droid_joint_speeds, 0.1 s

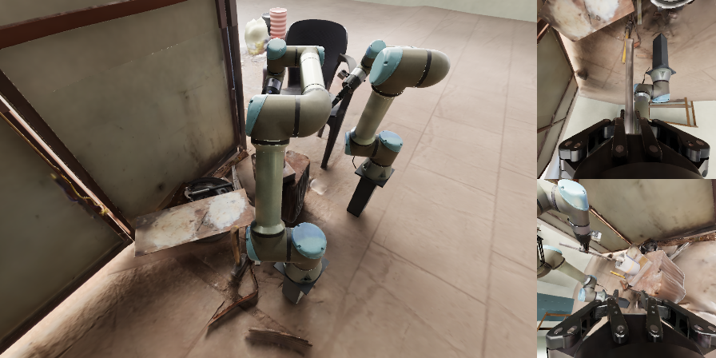R joints 32 -103 116 -50 -57 83, 325 -332 291, 13 86 -50, 43 -50 -75, 48. L joints 38 -60 57 -21 -80 -183, 389 138 372, -43 81 -39, -85 -51 -13, 22. Camera -130 691 919, 44 -50 -75, -75 -66 0

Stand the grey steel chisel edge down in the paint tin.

[0.00, 0.00, 0.00, 0.00, 0.00, 0.00, 0.44, -0.44, 0.01, -0.55, 0.14, 0.34, 0.03, 1.00]
